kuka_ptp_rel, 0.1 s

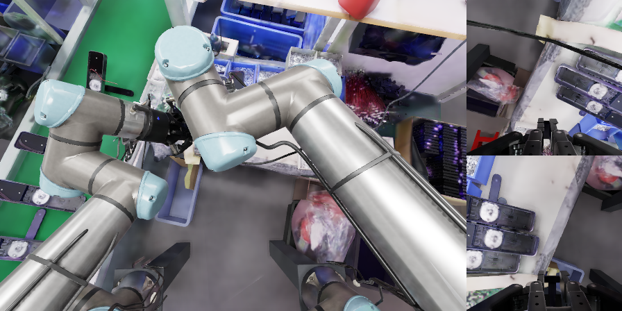R joints 115 -75 90 -105 -90 -75, 480 63 214, 0 0 -100, -98 -17 0, 24. L joints 67 -89 122 -146 -122 51, 474 96 213, 10 -61 -79, 99 17 0, 10. Camera 283 8 746, 24 -3 -97, -2 -100 2

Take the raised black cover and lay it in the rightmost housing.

R: PTP_REL {A1 -0.93, A2 -0.78, A3 0.64, A4 0.14, A5 0.03, A6 -0.88}
R: GRIP(38.9)
L: PTP_REL {A1 0.81, A2 -0.99, A3 -0.53, A4 2.09, A5 -0.21, A6 0.96}
L: GRIP(0.3)
